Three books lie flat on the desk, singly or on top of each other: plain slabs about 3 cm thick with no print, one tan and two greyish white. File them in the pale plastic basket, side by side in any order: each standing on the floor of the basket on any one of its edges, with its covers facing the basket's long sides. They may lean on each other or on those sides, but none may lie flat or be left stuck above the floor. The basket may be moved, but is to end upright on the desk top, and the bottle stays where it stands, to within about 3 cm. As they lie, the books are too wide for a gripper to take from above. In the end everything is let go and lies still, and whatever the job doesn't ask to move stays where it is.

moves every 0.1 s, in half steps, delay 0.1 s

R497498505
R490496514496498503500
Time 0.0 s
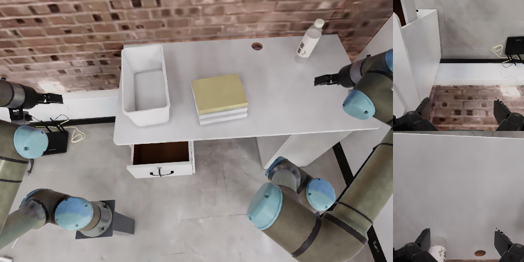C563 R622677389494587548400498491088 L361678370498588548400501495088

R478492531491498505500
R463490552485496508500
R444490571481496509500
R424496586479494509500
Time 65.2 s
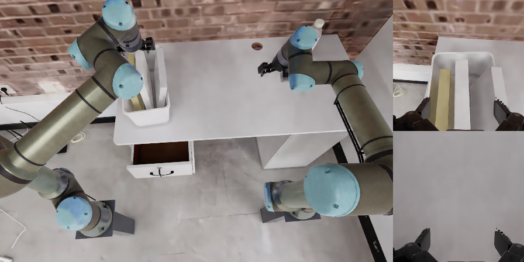C563 R582703422497594534400500493088 L440661415488586549599505515088

hold
hold
hold
hold
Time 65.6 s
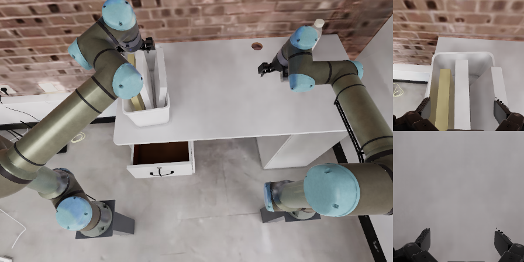C563 R582703422497594534400500493088 L440661415488586549599505515088

hold
hold
hold
hold
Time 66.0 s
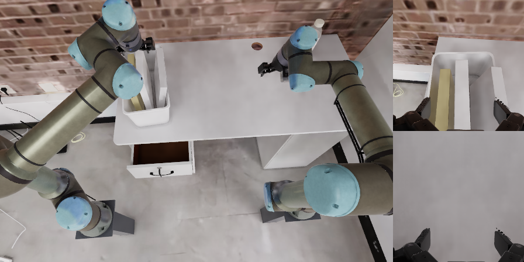C563 R582703422497594534400500493088 L440661415488586549599505515088

done
